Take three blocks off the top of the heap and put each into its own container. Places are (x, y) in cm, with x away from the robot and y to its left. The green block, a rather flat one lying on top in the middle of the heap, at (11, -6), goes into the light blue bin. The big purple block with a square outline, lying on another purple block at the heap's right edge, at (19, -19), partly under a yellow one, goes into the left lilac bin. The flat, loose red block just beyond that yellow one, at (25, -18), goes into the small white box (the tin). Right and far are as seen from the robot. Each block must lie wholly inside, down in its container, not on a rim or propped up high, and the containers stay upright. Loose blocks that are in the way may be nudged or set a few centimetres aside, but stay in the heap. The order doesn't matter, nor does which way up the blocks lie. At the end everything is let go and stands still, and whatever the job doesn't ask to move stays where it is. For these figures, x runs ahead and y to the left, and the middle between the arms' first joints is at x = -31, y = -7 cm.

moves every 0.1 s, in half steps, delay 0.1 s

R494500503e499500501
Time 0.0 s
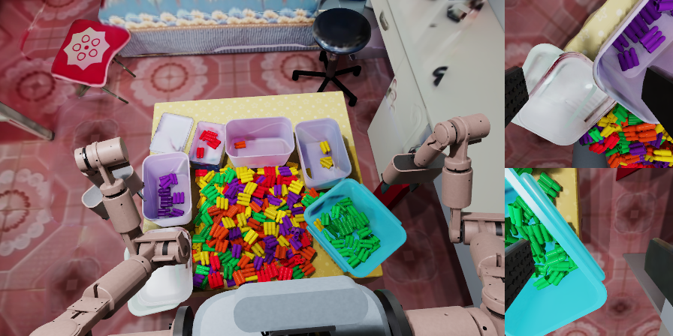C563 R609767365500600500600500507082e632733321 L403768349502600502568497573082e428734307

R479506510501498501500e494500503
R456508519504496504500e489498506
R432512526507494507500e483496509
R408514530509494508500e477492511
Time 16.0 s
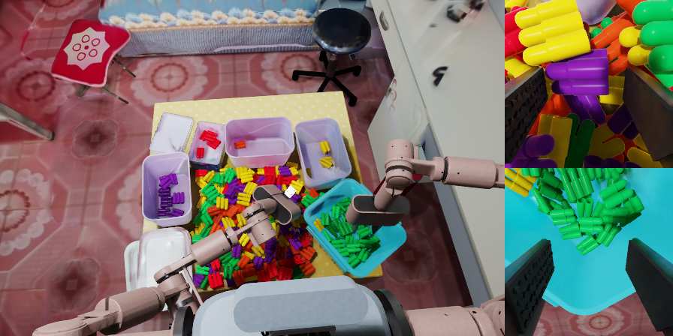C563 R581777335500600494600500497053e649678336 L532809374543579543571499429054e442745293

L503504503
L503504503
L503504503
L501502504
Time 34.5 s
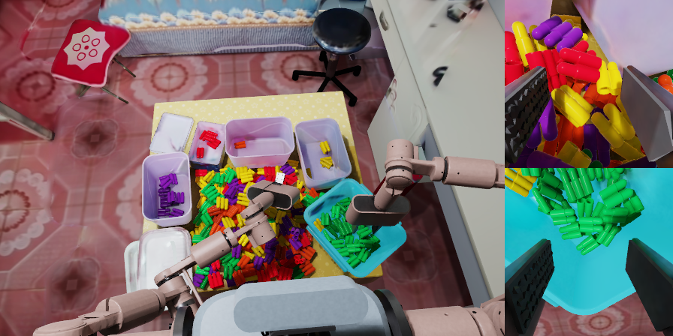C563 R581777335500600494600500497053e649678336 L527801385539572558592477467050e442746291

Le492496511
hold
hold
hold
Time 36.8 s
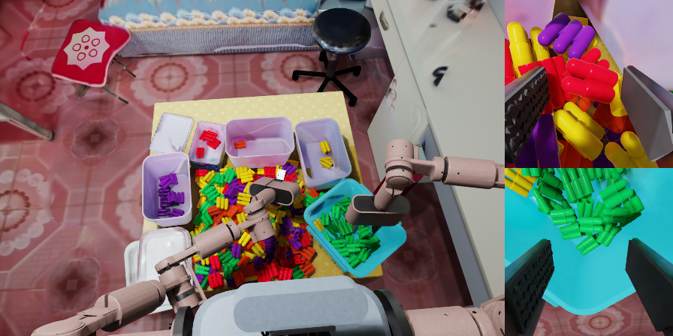C563 R581777335500600494600500497053e649678336 L528807391537572558592478468051e443741298

L503500497
L503500497
L504500496
L503500497
L504502496
L504502496
L504502496
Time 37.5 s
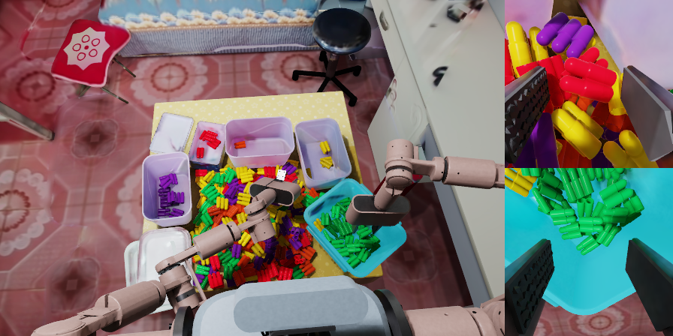C563 R581777335500600494600500497053e649678336 L529807391537572558592479468051e444741298

L504502496
L503502497
L503502497
hold
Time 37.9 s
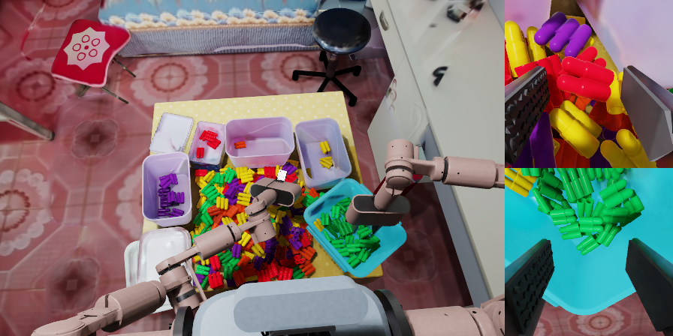C563 R581777335500600494600500497053e649678336 L529807391537572559592479467051e444741297

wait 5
L501498496501502501500
L500494494503504503500
L501494496509510508500
L503492500514514514500
L503496503514514514500e507506487
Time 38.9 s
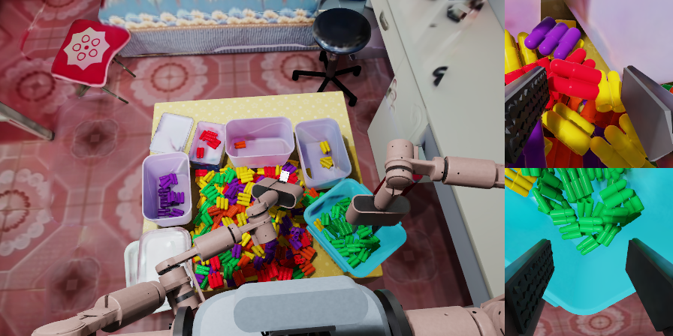C563 R581777335500600494600500497053e649678336 L531805390538571560591485461051e444742297

L503500503514514514500e511508483
L504502501511514511500
L503502500507508507500
L501502501
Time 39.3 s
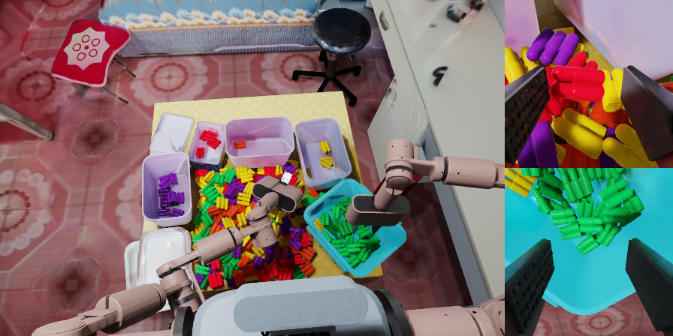C563 R581777335500600494600500497053e649678336 L531805390537569562587496452051e444743296

L503504503
L503504503
L503504503
L503504503
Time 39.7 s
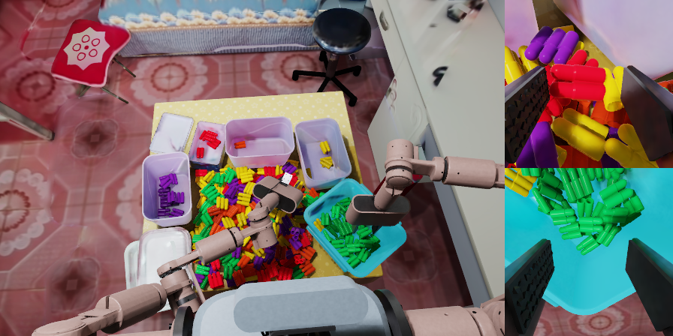C563 R581777335500600494600500497053e649678336 L531806390537569563588497452051e444742296

L500500500500500500500
L500500500500500500500
L500496500
L499490496
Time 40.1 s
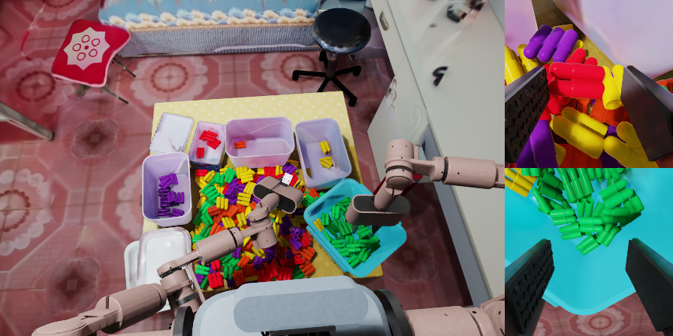C563 R581777335500600494600500497053e649678336 L531806390537569562588497452051e444743295

L499486496
L497492494
L497500497
hold
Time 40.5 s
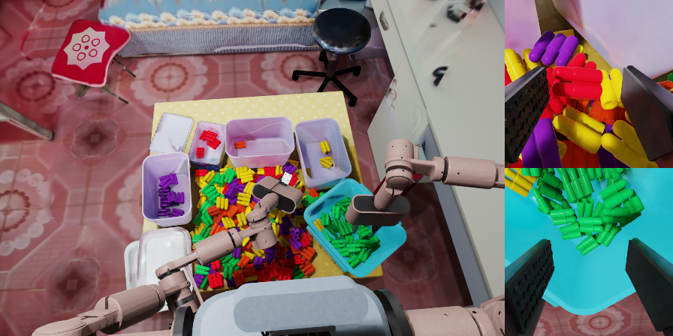C563 R581777335500600494600500497053e649678336 L530804389537569563588496452051e443744295

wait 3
L499500501
L497498503
L496498504e508506489
L496498504e510506487
L496502501
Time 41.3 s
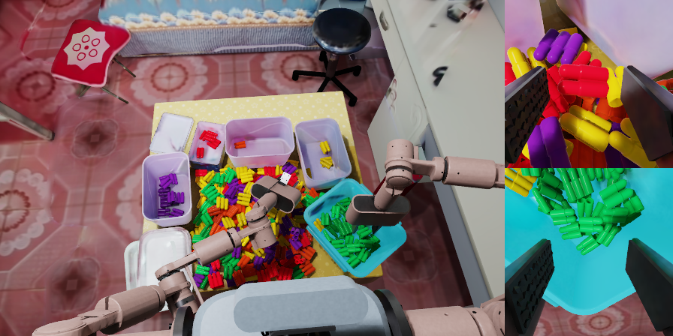C563 R581777335500600494600500497053e649678336 L528805390537569562588497452051e443744294

L500500503
L499500504
L499498504
hold
